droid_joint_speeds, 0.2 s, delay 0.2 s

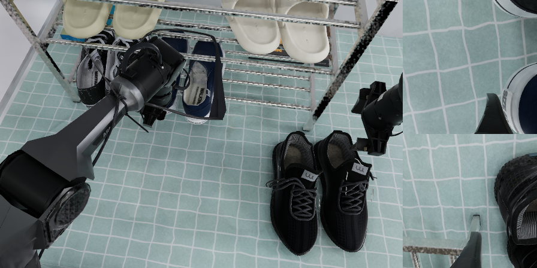R joints 6 108 -94 -2 69 101, 422 -259 150, 19 3 -98, -98 5 -19, 78. L joints -25 119 -106 17 73 -111, 444 184 115, 23 20 -95, 97 -13 21, 49. Camera 83 28 690, 46 6 -89, 14 -99 0

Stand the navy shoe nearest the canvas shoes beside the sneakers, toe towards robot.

[-0.04, -0.06, 0.00, 0.02, 0.02, -0.06, 0.10, 0.00, -0.01, 0.00, 0.01, -0.01, 0.00, 0.94]
